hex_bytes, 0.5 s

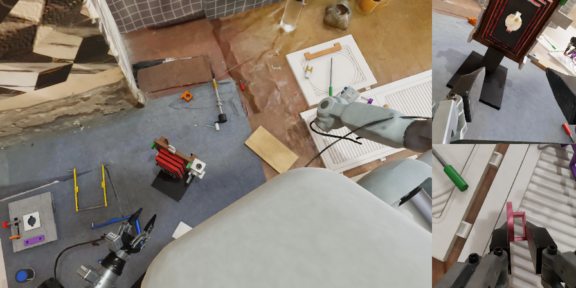R 453 1160 473, 36 87 35, 70 0 -72, 17. L -215 1048 87, 48 17 86, 81 -47 -36, 61. Camera 1202, 0 96 29, 100 0 0

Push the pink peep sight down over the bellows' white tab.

9077F863E803804801F5A800800800800800800680
